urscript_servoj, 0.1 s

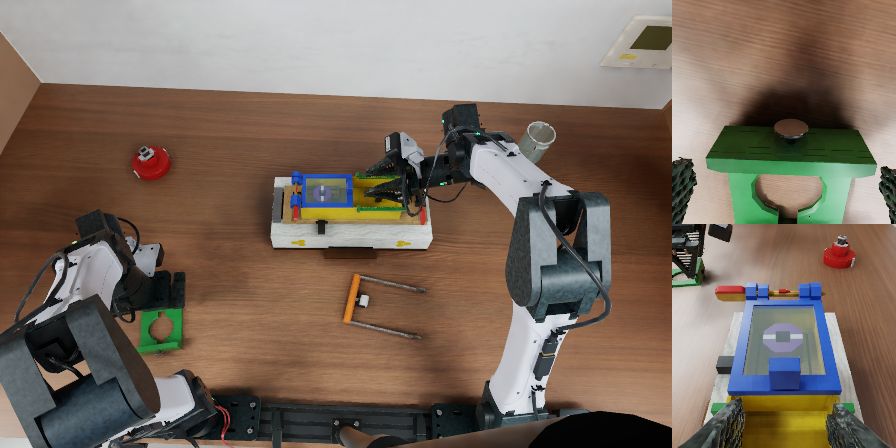R joints 8 120 87 -42 -69 -73, 401 -36 158, -3 94 -34, 100 3 0, 39. L joints 30 84 43 -49 -1 20, 187 360 39, 0 0 -100, 18 -98 0, 89. Camera -32 33 836, 45 0 -89, 3 -100 2
servoj([0.1375, 2.0891, 1.5207, -0.7247, -1.2090, -1.2794]) # right
rq_move(144) # right
servoj([0.5307, 1.4619, 0.7474, -0.8541, -0.0117, 0.3565]) # left
rq_move(1) # left

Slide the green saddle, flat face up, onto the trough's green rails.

rq_move(142) # right
servoj([0.5333, 1.4838, 0.7269, -0.8163, -0.0044, 0.3527]) # left
rq_move(0) # left
